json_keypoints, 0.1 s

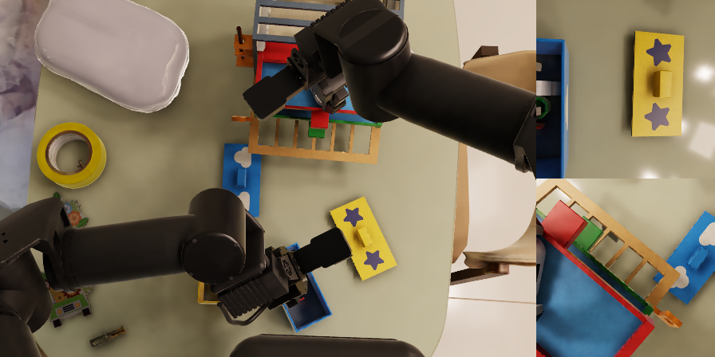R 526 -15 225, 7 0 -100, 78 62 5, 53. L 245 8 114, 16 -27 -95, -88 -48 -1, 28. Camera 163 45 1168, 22 1 -97, 5 -100 0
{"right": {"points": [517.8, -15.2, 345.0, 497.8, -37.8, 223.3, 554.6, 7.4, 227.3]}, "left": {"points": [225.9, 41.0, 227.9, 223.7, -3.4, 113.9, 265.6, 19.3, 114.2]}}

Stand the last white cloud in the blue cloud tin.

{"right": {"points": [516.6, -16.0, 352.6, 511.5, -25.1, 232.0, 536.4, -5.6, 233.7]}, "left": {"points": [225.9, 40.8, 227.9, 223.5, -3.7, 113.9, 265.7, 19.2, 114.2]}}
